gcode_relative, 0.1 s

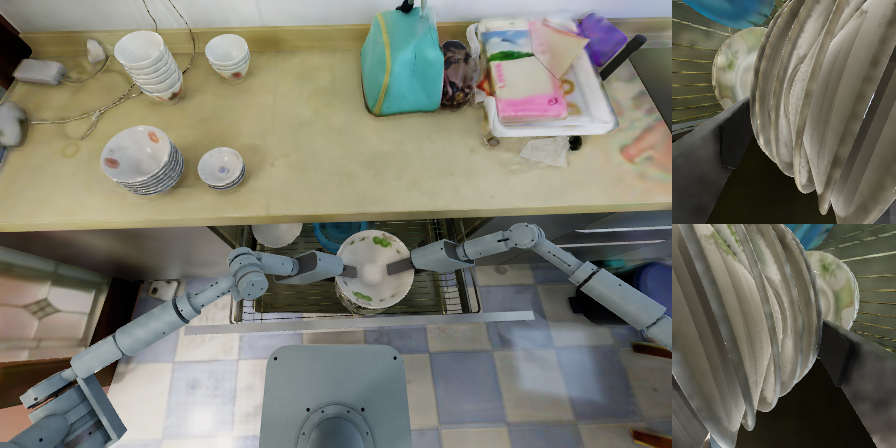R 475 -172 -134, -7 68 -73, 6 -72 -69, 55. L 463 -25 -133, 5 -68 -73, 6 -73 68, 53. Base. Head 0 68. Camera 305 0 642, 37 0 -93, 0 -100 0

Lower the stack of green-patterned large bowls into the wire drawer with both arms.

T1 G91 G1 X-0.3 Y0.2 Z-5.5 A0.0 B0.0 C0.0 S47.8
T2 G91 G1 X-0.2 Y0.2 Z-5.6 A0.0 B0.0 C0.0 S47.0
